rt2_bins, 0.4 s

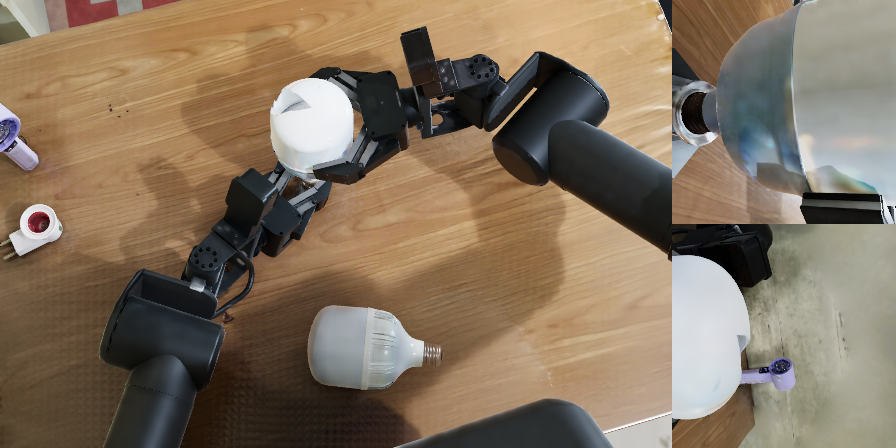R 476 8 134, 5 99 -11, 99 -7 -13, 96. L 462 0 21, 53 -76 -38, -82 -57 0, 33. Camera 144 57 1044, 23 -6 -97, -26 -96 0

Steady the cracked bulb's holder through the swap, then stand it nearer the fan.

0 129 127 142 131 128 145 122 129 129 128 128 128 129 255
